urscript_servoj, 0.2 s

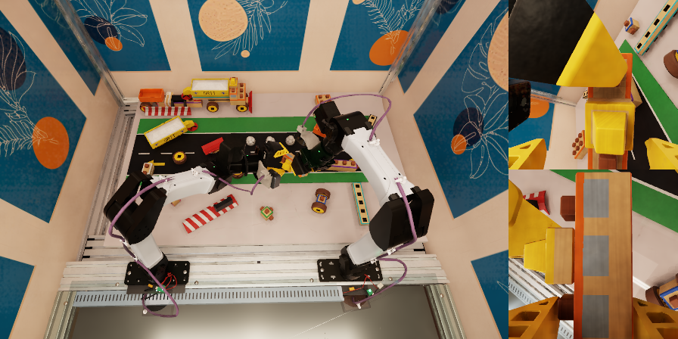R joints 17 88 85 -78 -25 -4, 261 -153 195, 0 44 -90, 40 -83 -40, 42. L joints -43 99 58 24 35 75, 291 -96 196, 18 -96 -24, -46 13 -88, 65. Camera -166 -1 943, 50 -1 -87, -1 -100 0
servoj([0.3040, 1.5441, 1.4857, -1.3635, -0.4299, -0.0764]) # right
rq_move(139) # right
servoj([-0.7581, 1.7290, 1.0161, 0.4247, 0.6074, 1.3046]) # left
rq_move(78) # left

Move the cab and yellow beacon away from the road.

servoj([0.2853, 1.5419, 1.4801, -1.3573, -0.3826, -0.0561]) # right
rq_move(255) # right
servoj([-0.6956, 1.6362, 0.9357, 0.3791, 0.6905, 1.3423]) # left
rq_move(74) # left
